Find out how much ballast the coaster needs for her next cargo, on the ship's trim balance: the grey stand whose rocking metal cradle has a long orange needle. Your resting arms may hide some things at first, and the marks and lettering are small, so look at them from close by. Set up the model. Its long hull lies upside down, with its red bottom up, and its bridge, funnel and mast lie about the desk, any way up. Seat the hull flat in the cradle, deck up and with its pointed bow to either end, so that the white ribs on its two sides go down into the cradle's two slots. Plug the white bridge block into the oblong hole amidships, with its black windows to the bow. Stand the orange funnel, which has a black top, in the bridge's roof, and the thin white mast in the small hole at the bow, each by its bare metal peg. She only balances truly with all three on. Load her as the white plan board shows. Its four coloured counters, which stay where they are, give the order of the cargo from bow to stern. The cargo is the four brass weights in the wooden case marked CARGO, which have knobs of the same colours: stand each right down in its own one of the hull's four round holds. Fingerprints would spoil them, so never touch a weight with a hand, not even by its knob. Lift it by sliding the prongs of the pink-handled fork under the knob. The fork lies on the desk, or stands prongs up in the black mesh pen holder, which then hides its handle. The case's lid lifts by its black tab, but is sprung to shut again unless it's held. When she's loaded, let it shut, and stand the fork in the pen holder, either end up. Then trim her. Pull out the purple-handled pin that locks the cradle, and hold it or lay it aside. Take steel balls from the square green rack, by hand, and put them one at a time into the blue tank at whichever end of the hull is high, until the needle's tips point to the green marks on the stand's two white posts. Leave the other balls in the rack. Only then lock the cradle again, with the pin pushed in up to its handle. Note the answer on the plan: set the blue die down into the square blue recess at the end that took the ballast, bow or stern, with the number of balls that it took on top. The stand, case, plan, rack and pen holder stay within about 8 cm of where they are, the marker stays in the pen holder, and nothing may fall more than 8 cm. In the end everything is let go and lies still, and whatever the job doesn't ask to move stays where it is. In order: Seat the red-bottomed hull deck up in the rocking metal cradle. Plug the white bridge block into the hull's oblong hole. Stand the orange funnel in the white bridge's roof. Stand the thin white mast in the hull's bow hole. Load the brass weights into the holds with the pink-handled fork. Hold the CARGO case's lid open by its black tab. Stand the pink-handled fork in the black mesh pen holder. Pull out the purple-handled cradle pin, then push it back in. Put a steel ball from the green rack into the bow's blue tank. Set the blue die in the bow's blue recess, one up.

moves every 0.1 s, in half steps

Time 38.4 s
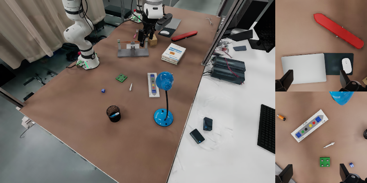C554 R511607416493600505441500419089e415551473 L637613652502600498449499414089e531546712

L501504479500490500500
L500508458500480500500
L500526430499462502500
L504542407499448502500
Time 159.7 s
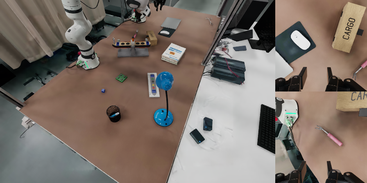C554 R496649593482577562530564429044e414549497 L558642626500600503410502455043e502544726

R534564595512438414500 L518512525490496501500
R527578588507438414500 L508512519493498500500
R511600576502438415500 L502512515495500501500
R500616570498440417500 L501510514
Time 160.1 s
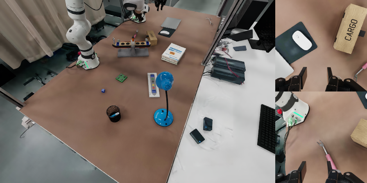C554 R500658606499578563570545445044e421553499 L559643627500600502411501454043e501544726

R485634556494444424500 L501510514
R474644547494446429500 L501510514
R465646535494454440500 L501510514
R460642525495460450500 L501510514
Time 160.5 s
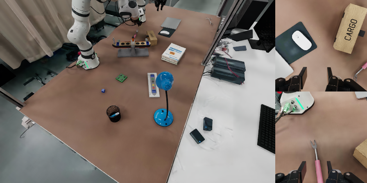C554 R497676613512578562590517461044e433560501 L559643627499600502411500455043e501544726

R461628514495468462500 L501510514
R464612509494474471500 L500506512
R470588508496478479500 L499502506
R474568508497482482500
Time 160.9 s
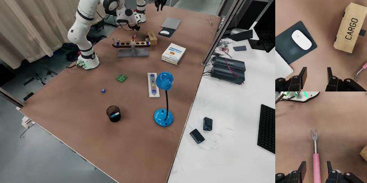C554 R493690613515577562594507468044e444570501 L560644629499600500411499454043e500544728

R481552505498484485500
R481542505497486486500
R484530504497488489500
R484522504497488489500
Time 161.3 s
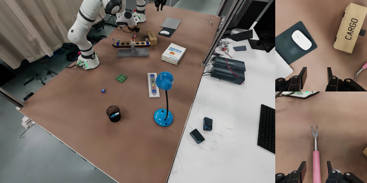C554 R492694613516577562595505469044e447573501 L560644629499600500411499454043e500545728

R486516503496488491500
R486516503496488491500
R486514503496488491500
R486514503496488491500
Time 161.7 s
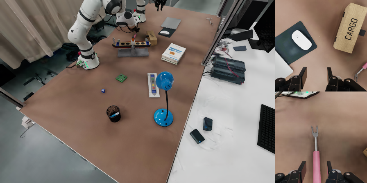C554 R492695614517577562595504469044e448574501 L559644629499600500411499455043e500545728

R486514503496488491500
R487516502496488491500
R487516502496488491500
R488516500497490493500
R491514499497492493500
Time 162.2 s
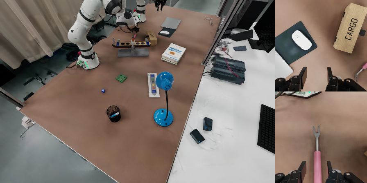C554 R491695614516577562596503471044e448574501 L559644629499600500411499455043e499545728

R492514498497494493500
R494512499497494493500
R491514499496494495500
R491514499496492495500
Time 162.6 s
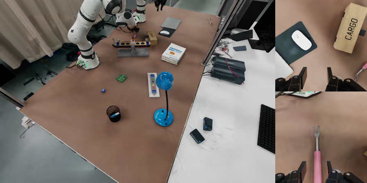C554 R491695614517577562596502471044e448574501 L559644629499600500411499455043e499545728

R493514500496494495500
R494514499496494495500
R495514497496494495500
R495514497496494495500
R496514495496494495500
R496514495496494495500
R499526509498494496500
R502538520498494496500
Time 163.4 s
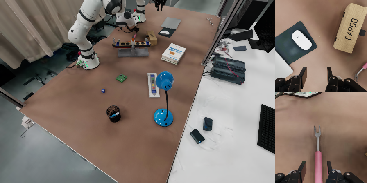C554 R491695614516577562596503472044e448575502 L559644629499600500411499455043e499545728

R507552535498494496500
R514562548497494493500
R515562549497494493500
R516558544499494495500
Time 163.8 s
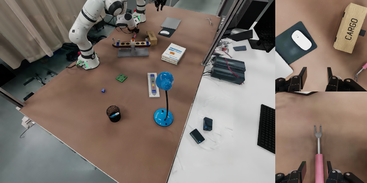C554 R491701619516577562596503472044e450579507 L559644629499600500411499455043e499545728

R515552537499494495500
R517548531499494495500
R517542526498494492500
R513540524498494492500
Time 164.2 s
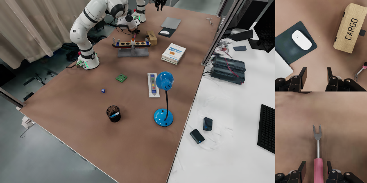C554 R492705623515577562596503472044e452584511 L559644629499600500411499455043e499545728

R509530520498494492500
R506524513497494493500
R507518509497494493500
R507516504497494493500
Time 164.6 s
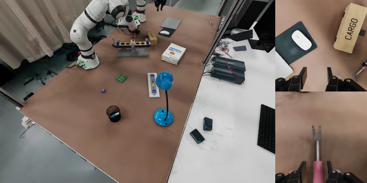C554 R493707625516577562596503472044e453586512 L559644629499600500411499455043e499545728

R505514503497494493500
R503516502497494493500
R501516503497494493500
R501516503497494493500
R501516503497494493500
R502516504497494493500
R502516504497494493500
R502514504499494495500
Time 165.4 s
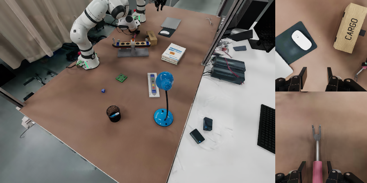C554 R493708625516577562596502472044e453586513 L559644629499600500411499455043e499545728

R503510502498494496500
R503510502498496496500
R503508502
R502508501
